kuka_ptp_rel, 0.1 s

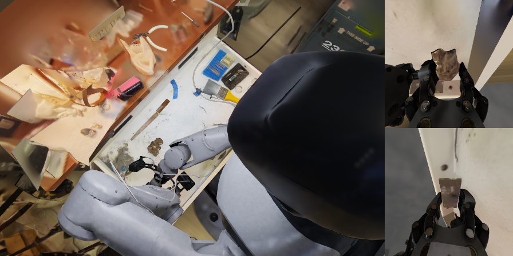R joints -56 -103 20 -49 6 9 27, 254 317 29, 0 87 -50, 0 -50 -87, 41. L joints 162 78 -94 -124 17 23 -11, 164 257 16, -1 0 -100, -100 6 1, 48. Camera 177 117 1073, 12 -13 -98, -74 -68 0

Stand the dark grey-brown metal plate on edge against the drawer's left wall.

R: PTP_REL {A1 -0.02, A2 0.02, A3 -0.07, A4 -0.08, A5 -0.15, A6 0.04, A7 -0.20}
R: GRIP(54.6)
L: GRIP(4.6)
